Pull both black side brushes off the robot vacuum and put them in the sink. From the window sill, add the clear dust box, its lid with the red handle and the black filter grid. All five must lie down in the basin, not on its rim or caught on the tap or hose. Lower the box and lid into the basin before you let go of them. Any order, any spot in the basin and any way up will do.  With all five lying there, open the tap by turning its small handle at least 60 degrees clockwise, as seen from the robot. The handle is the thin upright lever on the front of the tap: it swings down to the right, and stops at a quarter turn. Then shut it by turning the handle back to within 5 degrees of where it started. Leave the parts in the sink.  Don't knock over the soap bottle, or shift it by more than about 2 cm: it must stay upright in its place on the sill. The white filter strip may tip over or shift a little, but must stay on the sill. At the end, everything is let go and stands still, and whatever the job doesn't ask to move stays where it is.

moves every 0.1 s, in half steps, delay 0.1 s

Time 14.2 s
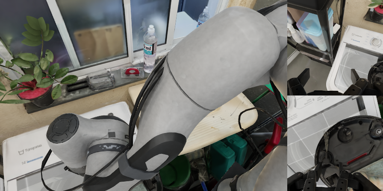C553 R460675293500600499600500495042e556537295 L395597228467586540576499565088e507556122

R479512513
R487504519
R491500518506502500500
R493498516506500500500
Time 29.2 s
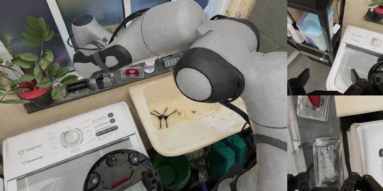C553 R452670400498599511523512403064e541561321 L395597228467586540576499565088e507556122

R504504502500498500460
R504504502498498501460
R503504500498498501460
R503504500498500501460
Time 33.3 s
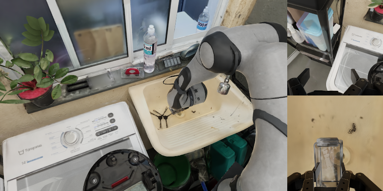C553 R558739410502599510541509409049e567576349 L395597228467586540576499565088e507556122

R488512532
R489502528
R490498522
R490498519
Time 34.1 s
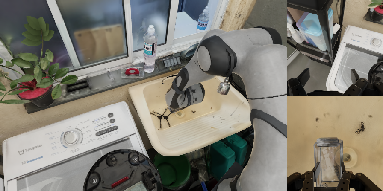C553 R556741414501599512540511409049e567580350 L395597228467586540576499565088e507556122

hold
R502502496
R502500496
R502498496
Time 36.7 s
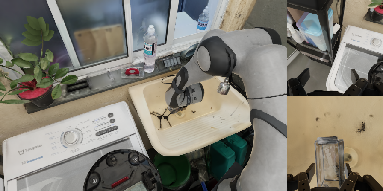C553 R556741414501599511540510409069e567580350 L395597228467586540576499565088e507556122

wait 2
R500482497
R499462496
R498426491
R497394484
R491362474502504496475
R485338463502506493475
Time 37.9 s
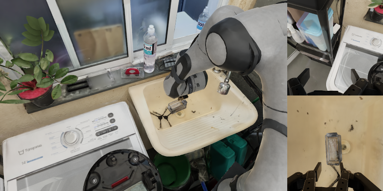C553 R552709409507599513537510408044e562555331 L395597228467586540576499565088e507556122

R442340426512524480500
R438344430513526478500
R427352442513526478500
R417356452514524480500
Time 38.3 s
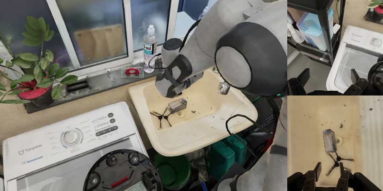C553 R542686398519597515528509405044e558541309 L395597228467586540576499565088e507556122

R399366471516522481500
R384372491516522481500
R368386515517518483500
R357398532519516482500
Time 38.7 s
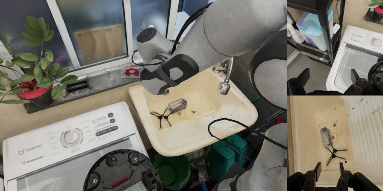C553 R527668388528595514519509402044e561535298 L395597228467586540576499565088e507556122

R346414544519514482500
R338428551519514482500
R341452570515514484500
R348470587514512486500
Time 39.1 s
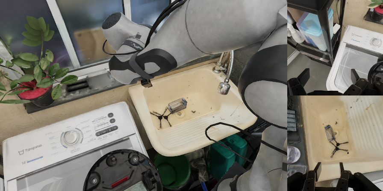C553 R508654389535592516514511402044e555538296 L395597228467586540576499565088e507556122

R371494610514510488500
R390510627512508490500
R416522629509504492500
R433526622508502494500
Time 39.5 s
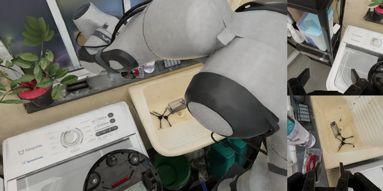C553 R491650398539591517510514401044e541548300 L395597228467586540576499565088e507556122

R450522592506500495500
R461516562506498498500
R466510537
R471506525
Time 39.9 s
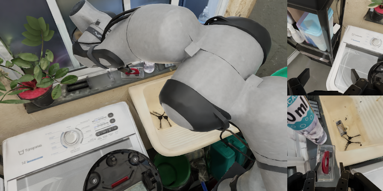C553 R488653409541590517509515402044e534558307 L395597228467586540576499565088e507556122

R474502519
R477504519
R480504520
R485504516
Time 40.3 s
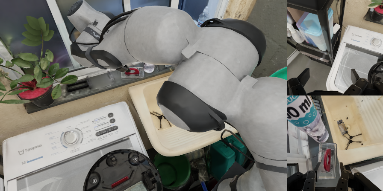C553 R486653410541589518510516402044e532559308 L395597228467586540576499565088e507556122

R491502511
R497500505
hold
R500496497
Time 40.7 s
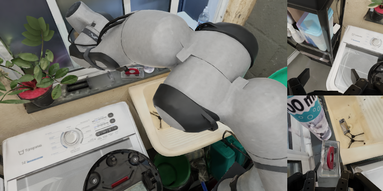C553 R484654412541589520511517402044e531562309 L395597228467586540576499565088e507556122

R502496496
R502498496
R502498496
R502498496
R502498496
R502498496
R502498496
R502498496
R502498496
R502498496
R502498496
R502500496
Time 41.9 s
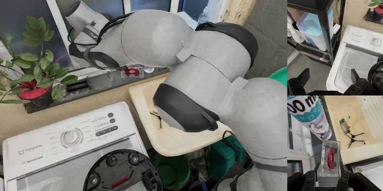C553 R484653412541589520511517402044e531562309 L395597228467586540576499565088e507556122

R502502496
R503502497
hold
hold
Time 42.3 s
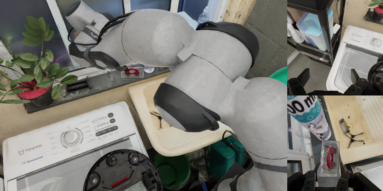C553 R484653412541589519510516402044e531561309 L395597228467586540576499565088e507556122

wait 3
R505510506
R511520509
R519532513
R524542519
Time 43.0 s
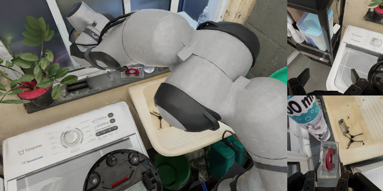C553 R485655411541589519510516402044e532561309 L395597228467586540576499565088e507556122

R525546523
R524546525
R519542523
R513538521
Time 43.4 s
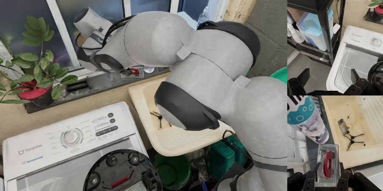C553 R489660412541589518510516402044e532561309 L395597228467586540576499565088e507556122

R507530520
R503526519
R498520520
R497516518
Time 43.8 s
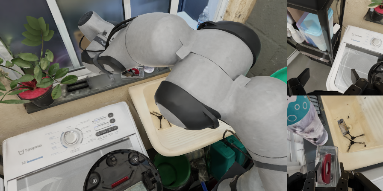C553 R491663413541589518510516402044e532561310 L395597228467586540576499565088e507556122

R496512520503496500460
R496512520503496500460
R496512520502496499460
R497510518502498499468
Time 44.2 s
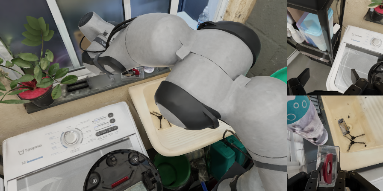C553 R491664413541589518510516402027e532561310 L395597228467586540576499565088e507556122

R496510517502498499477
R495506515502498499487
R496510511502500499494
R498508510502500499494
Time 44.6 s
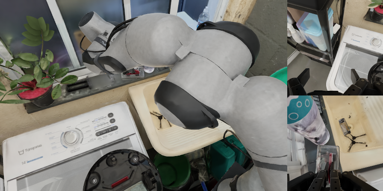C553 R491664414540590519511516402007e532561310 L395597228467586540576499565088e507556122

R498508507502500499494
R498508507
R500508506
R498508504
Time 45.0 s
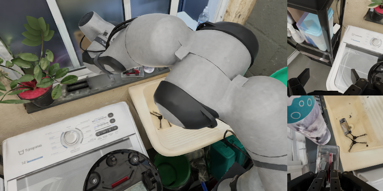C553 R491664415540589519511516402006e532562310 L395597228467586540576499565088e507556122

R500508503
R493490495
R484472487
R489460462
R497448437
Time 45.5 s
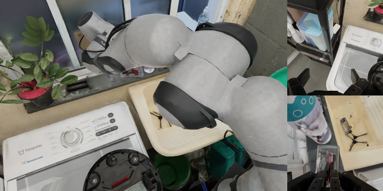C553 R489664415540590520512517402006e532562310 L395597228467586540576499565088e507556122

R521446395
R547444360
R583458351496500495494
R607474351495494497494
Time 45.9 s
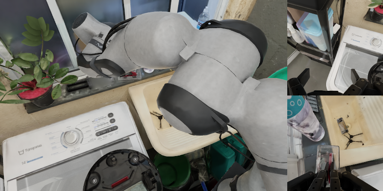C553 R488660405541589520513516402006e534557305 L395597228467586540576499565088e507556122

R638508385487486498494
R661534415483480499494
R678558441479474500494
R682570458476468499494
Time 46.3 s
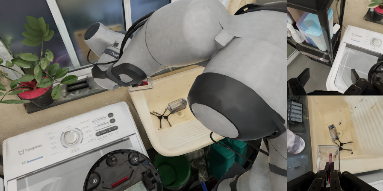C553 R504663392542589518519510402006e543546299 L395597228467586540576499565088e507556122

R673584469476468499494
R660594475477470498494
R638610483482476500494
R617624490487480500494
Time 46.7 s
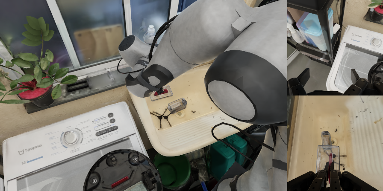C553 R529677391542590513532499405006e549543302 L395597228467586540576499565088e507556122

R598642501494488500494
R582656507496492498494
R573664512
R568668515
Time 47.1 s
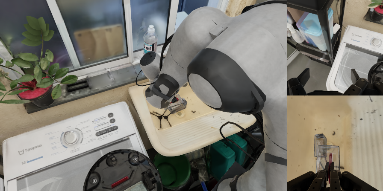C553 R544698392540591513538496408006e545550310 L395597228467586540576499565088e507556122

R562656518
R558644522
R545616522
R534592521
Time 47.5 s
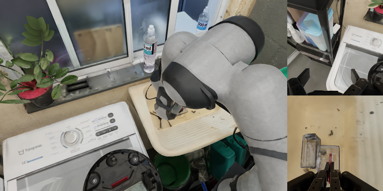C553 R555722394541590512538495408006e537565322 L395597228467586540576499565088e507556122

R520562517
R510538515
R501516510
R497502505
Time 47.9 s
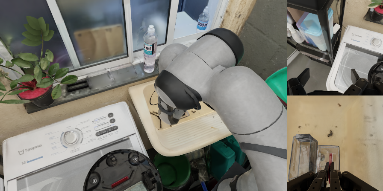C553 R560733396542590512538494408006e535576328 L395597228467586540576499565088e507556122

R494492502
R496490501
R496488501
R497488500
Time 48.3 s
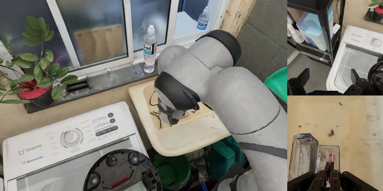C553 R560734396541590512539495408006e535577329 L395597228467586540576499565088e507556122

R496490498
R497490497
R497490497
R499490496
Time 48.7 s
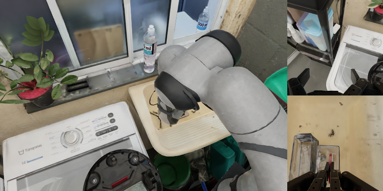C553 R559734397541590512539495408006e535577329 L395597228467586540576499565088e507556122

R499490496
R500492494
R504494492
R505498493
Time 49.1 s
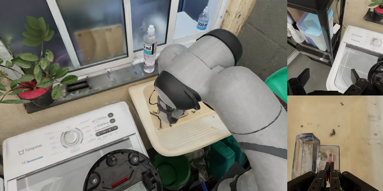C553 R559733397540591512539495408006e535576328 L395597228467586540576499565088e507556122

R505498493
hold
hold
hold
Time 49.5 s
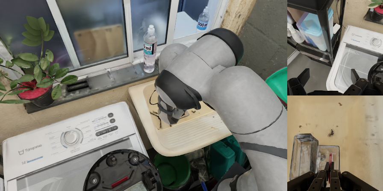C553 R559733396541591512539495408006e535576328 L395597228467586540576499565088e507556122

hold
hold
R500500503500500500529
R500500503500500500529
R500500503500500500528
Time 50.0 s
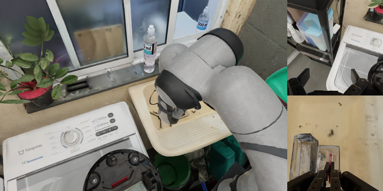C553 R559733396541591512539495408012e535575328 L395597228467586540576499565088e507556122

R500500503500500500519
R501500502500500500510
hold
hold
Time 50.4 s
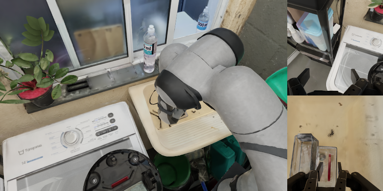C553 R559733396541591512539495408036e535575328 L395597228467586540576499565088e507556122

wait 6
R490482498
R482464494
R468424490
R459392485501500502500
R456354482501500507522
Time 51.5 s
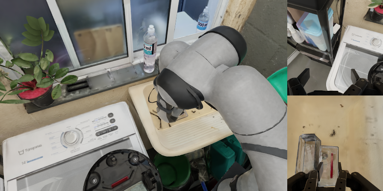C553 R557728397540591513539495408036e536571326 L395597228467586540576499565088e507556122

R456330479500500513522
R471314485501500520519
R484308490502500527510
R502308499503500534500
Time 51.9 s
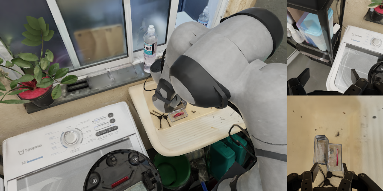C553 R550706399535592515539500408057e543555316 L395597228467586540576499565088e507556122

R514310504504498539500
R517320514505498540500
R517326523507498542500
R506352550507498542500
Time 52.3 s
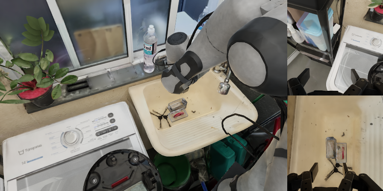C553 R551679403518597518538510408058e563538307 L395597228467586540576499565088e507556122

R493374575505498540500
R480416593504498533500
R471450608505498525500
R467486607505498515500
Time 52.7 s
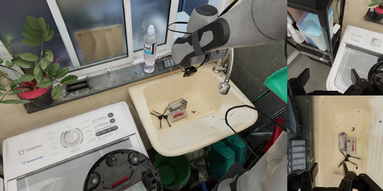C553 R550660412497598521536521409058e576533302 L395597228467586540576499565088e507556122

R469514602502500506500
R474538596
R474550593
R477552588
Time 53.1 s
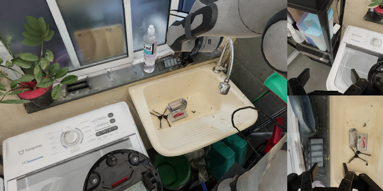C553 R546658423490597523535525410058e572536308 L395597228467586540576499565088e507556122

R478552582
R486540564
R492528546
R499518533
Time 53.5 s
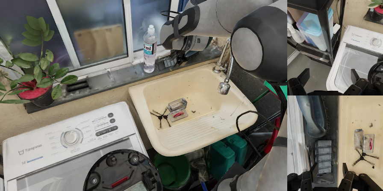C553 R543664431491597523535524410058e565541315 L395597228467586540576499565088e507556122

R499510524
R500508518
R500508518
R500508516
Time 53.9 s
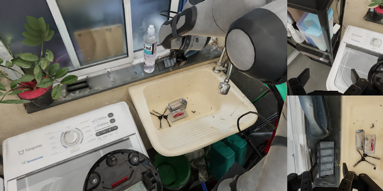C553 R543664433491597522535524410058e564542317 L395597228467586540576499565088e507556122

R499508511
R498506507
R498504501
hold
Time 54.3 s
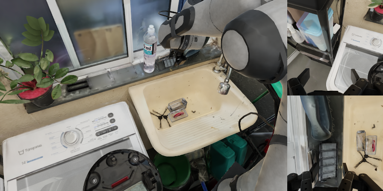C553 R543666435492597522535524409058e564544318 L395597228467586540576499565088e507556122

hold
R500496497
R500496497
R500496497
R500496497
R500496497
R500496497
R500496497
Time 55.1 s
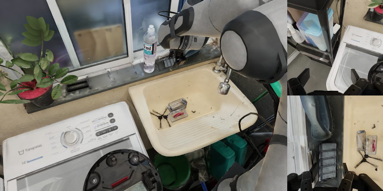C553 R543666435492597522535523409058e563544319 L395597228467586540576499565088e507556122

R500496497
R500496497
R500496497
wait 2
R502502496
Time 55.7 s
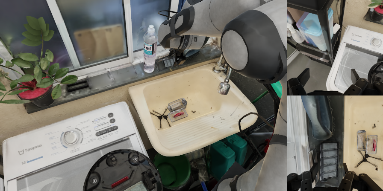C553 R543665435492597523535524409058e563544318 L395597228467586540576499565088e507556122

R502502496
R502502496
R501510502498504501500
R502518509498508501500
R499524517500508500500
R495532525
R495538525
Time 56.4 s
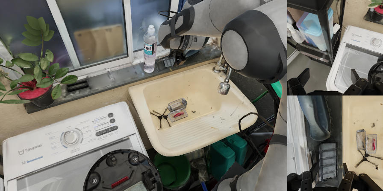C553 R543666435492597522532523408058e563544319 L395597228467586540576499565088e507556122

R494542526
R495536525499502498500
R497530524496500498500
R499520514490500495500
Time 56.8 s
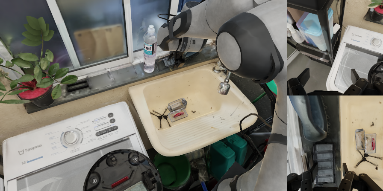C553 R543670435493598520531522408058e562546320 L395597228467586540576499565088e507556122

R503514503484500493500
R504510499479500491500
R510508499481500490500
R510516512488500489500
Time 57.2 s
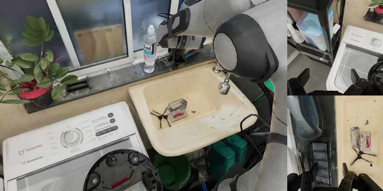C553 R542671432493599512531513406058e562547321 L395597228467586540576499565088e507556122

R509526523494500490500
R508534528498500491500
R506540529498498491500
R508538525499498493500
